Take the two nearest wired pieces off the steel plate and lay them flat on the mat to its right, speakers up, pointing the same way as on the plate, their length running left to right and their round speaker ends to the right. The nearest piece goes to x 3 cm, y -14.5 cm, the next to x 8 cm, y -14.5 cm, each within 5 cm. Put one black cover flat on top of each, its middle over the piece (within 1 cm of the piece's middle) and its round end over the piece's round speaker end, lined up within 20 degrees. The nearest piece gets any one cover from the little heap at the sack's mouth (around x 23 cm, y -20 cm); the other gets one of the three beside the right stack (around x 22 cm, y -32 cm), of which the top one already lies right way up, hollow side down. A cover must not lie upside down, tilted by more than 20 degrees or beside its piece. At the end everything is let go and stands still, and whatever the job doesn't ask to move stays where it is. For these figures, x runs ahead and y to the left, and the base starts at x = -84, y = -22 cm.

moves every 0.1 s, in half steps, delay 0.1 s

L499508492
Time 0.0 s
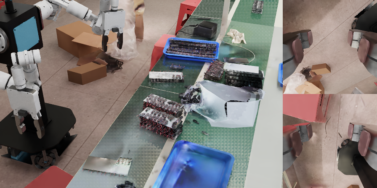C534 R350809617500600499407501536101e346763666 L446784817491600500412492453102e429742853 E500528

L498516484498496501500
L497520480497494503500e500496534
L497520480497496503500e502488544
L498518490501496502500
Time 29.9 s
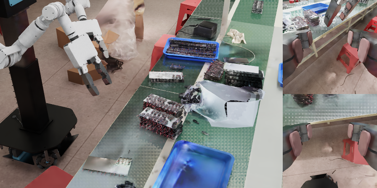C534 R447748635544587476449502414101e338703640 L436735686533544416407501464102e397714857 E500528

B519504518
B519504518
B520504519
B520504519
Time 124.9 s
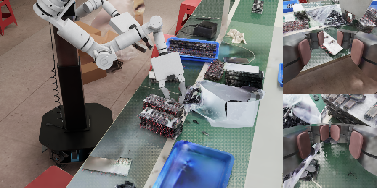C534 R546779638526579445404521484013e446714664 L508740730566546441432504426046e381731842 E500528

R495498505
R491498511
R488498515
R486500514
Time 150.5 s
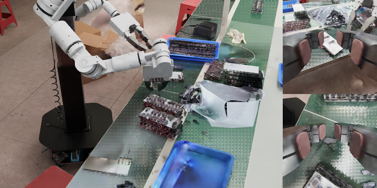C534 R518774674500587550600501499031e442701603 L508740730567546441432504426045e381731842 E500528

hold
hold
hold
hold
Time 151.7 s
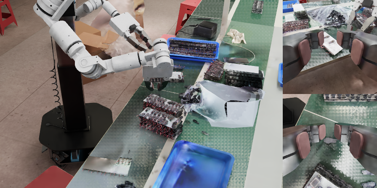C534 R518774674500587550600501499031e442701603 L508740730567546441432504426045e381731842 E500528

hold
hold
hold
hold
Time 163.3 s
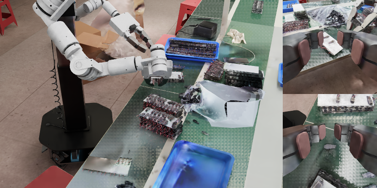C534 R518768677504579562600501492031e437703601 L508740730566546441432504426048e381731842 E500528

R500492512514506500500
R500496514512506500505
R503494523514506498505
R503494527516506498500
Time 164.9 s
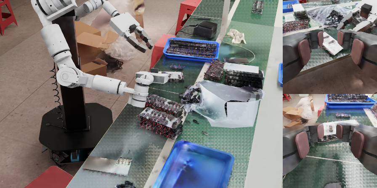C534 R523764696522543587597502474041e418717609 L508740730566546441432504427047e381731842 E500528

R506504517510506497500
R501506520512504498500
R502506518512504498500
R504506517510504497500
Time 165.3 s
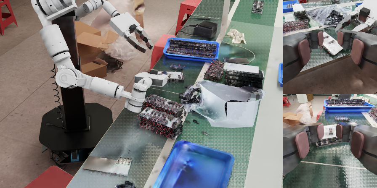C534 R524765699525537589596501472040e416719612 L508740730566546441432504427048e381731842 E500528

R502504514508504499500
R501502508506502499500
R501504506504502499500
R503506508
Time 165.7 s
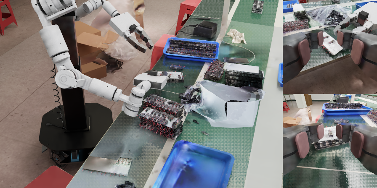C534 R524766701529531591595502469040e414721615 L508740730566546441432504427047e381731842 E500528

R501506510504502499500
R503504508
R501504508504502501500
R501502506
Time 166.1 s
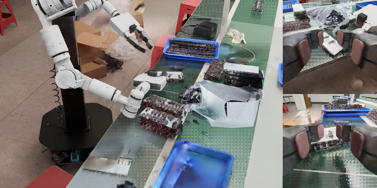C534 R525767703530528591595502468040e414722617 L508740730566546441432504427046e381731842 E500528

R501504506504502499500
R503504506
R501504506
R501502504502500500500
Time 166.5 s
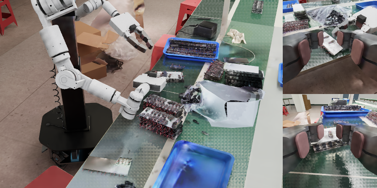C534 R525768704531526591594502467040e413722619 L508740730566546441432504427046e381731842 E500528

R499502504
R501502504502500498500
R501500504
R501502504502502500500
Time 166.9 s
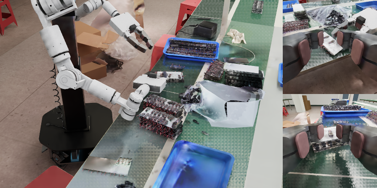C534 R525769705531525592594502467040e413723620 L508740730566546441432504427046e381731842 E500528

R501502504
R501502506502502500500
R501502504504500499500
R499502504
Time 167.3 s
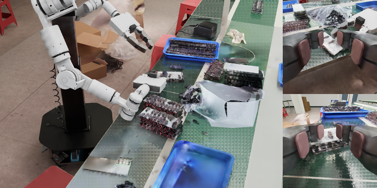C534 R526769706532523592594502466040e413723621 L508740730566546441432504427045e381731842 E500528

R501500504
hold
hold
hold
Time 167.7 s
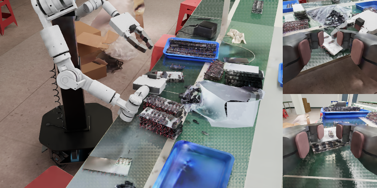C534 R526770706532522592594502466040e414723621 L508740730566546441432504427045e381731842 E500528

hold
hold
hold
hold
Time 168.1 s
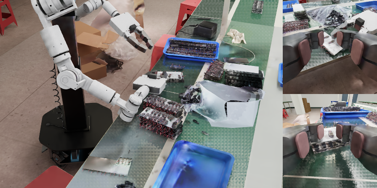C534 R526769706532522592594502466040e414723621 L508740730566546441432504427045e381731842 E500528

hold
hold
hold
hold
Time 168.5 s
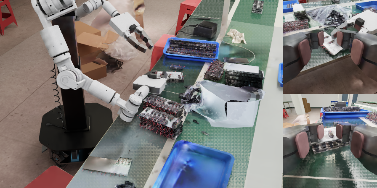C534 R526769706532522592594502466040e414723621 L508740730566546441432504427045e381731842 E500528

hold
hold
hold
hold
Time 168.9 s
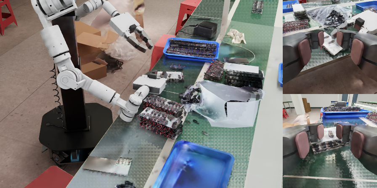C534 R526769706532522592594502466040e414723621 L508740730566546441432504427045e381731842 E500528

hold
hold
hold
hold
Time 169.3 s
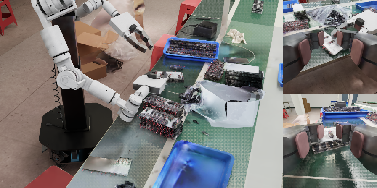C534 R526769706532522592594502466040e414723621 L508740730566546441432504427046e381731842 E500528

hold
hold
hold
hold
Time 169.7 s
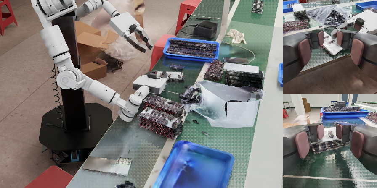C534 R526769706532522592594502466040e414723621 L508740730566546441432504427046e381731842 E500528

hold
hold
hold
hold
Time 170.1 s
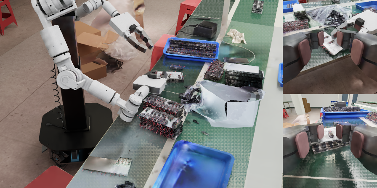C534 R526769706532522592594502466040e414723621 L508740730566546441432504427045e381731842 E500528

hold
hold
hold
hold
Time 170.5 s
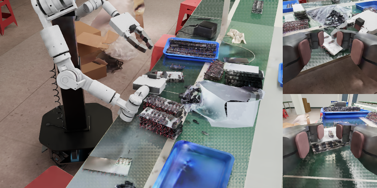C534 R526769706532522592594502466040e414723621 L508740730566546441432504427046e381731842 E500528

hold
hold
hold
hold
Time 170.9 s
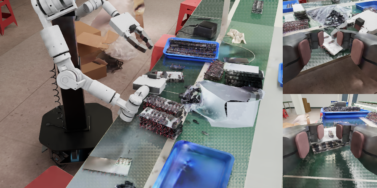C534 R526769706532522592594502466040e414723621 L508740730566546441432504427047e381731842 E500528

hold
hold
hold
hold
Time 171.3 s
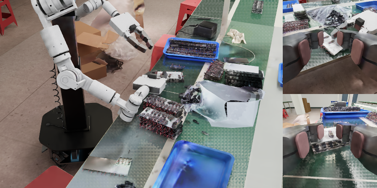C534 R526769706532522592594502466040e414723621 L508740730566546441432504427047e381731842 E500528

hold
hold
hold
hold
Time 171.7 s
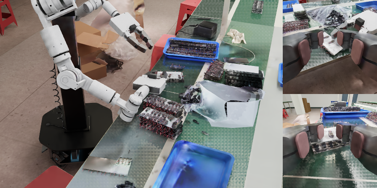C534 R526769706532522592594502466040e414723621 L508740730566546441432504427047e381731842 E500528

hold
hold
hold
hold
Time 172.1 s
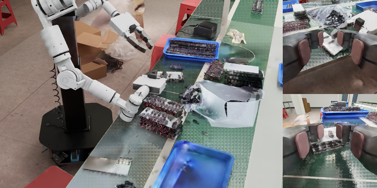C534 R526769706532522592594502466040e414723621 L508740730566546441432504427048e381731842 E500528

hold
hold
hold
hold
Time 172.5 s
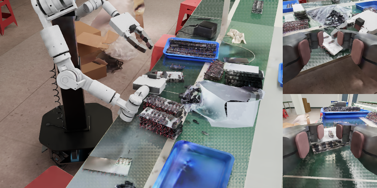C534 R526769706532522592594502466040e414723621 L508740730566546441432504427048e381731842 E500528

hold
hold
hold
hold
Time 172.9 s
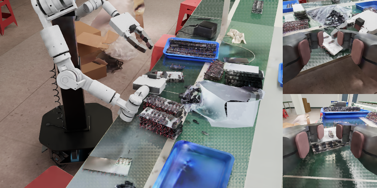C534 R526769706532522592594502466040e414723621 L508740730566546441432504427048e381731842 E500528

hold
hold
hold
hold
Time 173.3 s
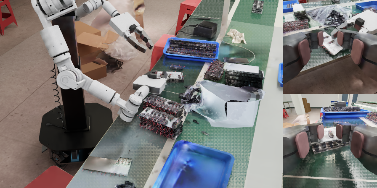C534 R526769706532522592594502466040e414723621 L508740730566546441432504427047e381731842 E500528

hold
hold
hold
hold
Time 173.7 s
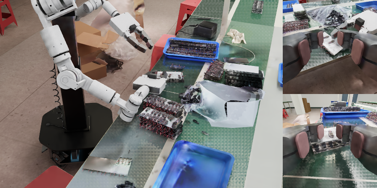C534 R526769706532522592594502466040e414723621 L508740730566546441432504427047e381731842 E500528

hold
hold
hold
hold
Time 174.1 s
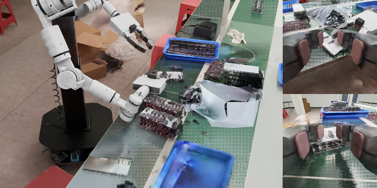C534 R526769706532522592594502466040e414723621 L508740730566546441432504427047e381731842 E500528

hold
hold
hold
hold
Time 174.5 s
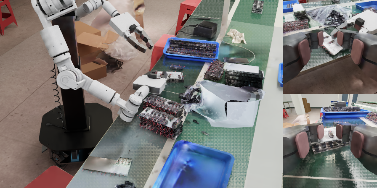C534 R526769706532522592594502466040e414723621 L508740730566546441432504427046e381731842 E500528

hold
hold
hold
hold
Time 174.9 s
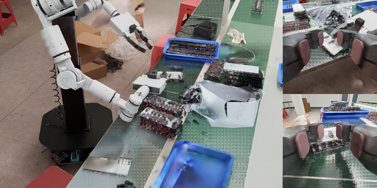C534 R526769706532522592594502466040e414723621 L508740730566546441432504427046e381731842 E500528

hold
hold
hold
hold
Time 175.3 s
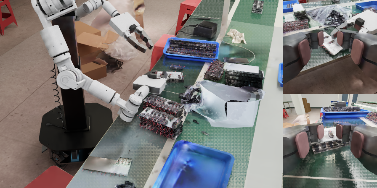C534 R526769706532522592594502466040e414723621 L508740730566546441432504427046e381731842 E500528

hold
hold
hold
hold
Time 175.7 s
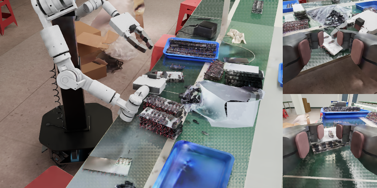C534 R526769706532522592594502466040e414723621 L508740730566546441432504427045e381731842 E500528

hold
hold
hold
hold
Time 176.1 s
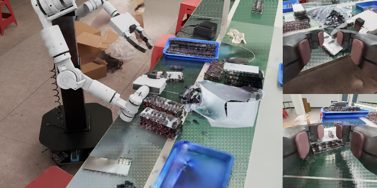C534 R526769706532522592594502466040e414723621 L508740730566546441432504427045e381731842 E500528

hold
hold
hold
hold
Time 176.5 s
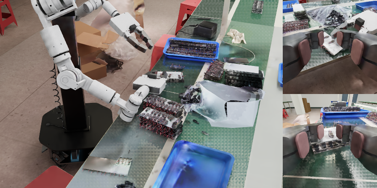C534 R526769706532522592594502466040e414723621 L508740730566546441432504427045e381731842 E500528

hold
hold
hold
hold
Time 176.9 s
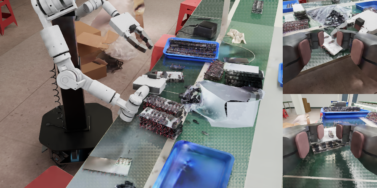C534 R526769706532522592594502466040e414723621 L508740730566546441432504427045e381731842 E500528

hold
hold
hold
hold
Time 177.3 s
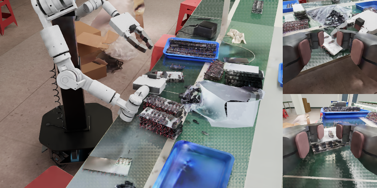C534 R526769706532522592594502466040e414723621 L508740730566546441432504427045e381731842 E500528

hold
hold
hold
hold
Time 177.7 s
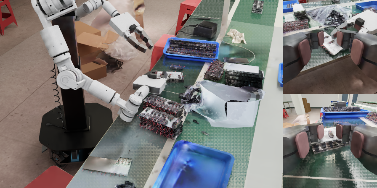C534 R526769706532522592594502466040e414723621 L508740730566546441432504427046e381731842 E500528

hold
hold
hold
hold
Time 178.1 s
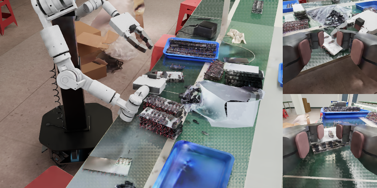C534 R526769706532522592594502466040e414723621 L508740730566546441432504427046e381731842 E500528

hold
hold
hold
hold
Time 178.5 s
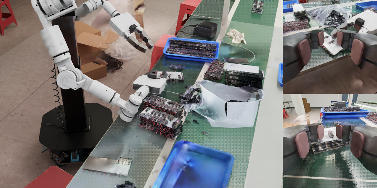C534 R526769706532522592594502466040e414723621 L508740730566546441432504427046e381731842 E500528

hold
hold
hold
hold
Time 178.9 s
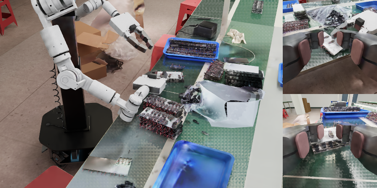C534 R526769706532522592594502466040e414723621 L508740730566546441432504427045e381731842 E500528

hold
hold
hold
hold
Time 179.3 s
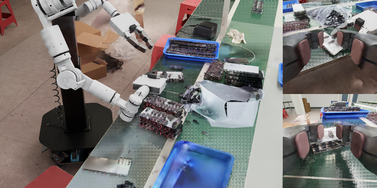C534 R526769706532522592594502466040e414723621 L508740730566546441432504427047e381731842 E500528

hold
hold
hold
hold
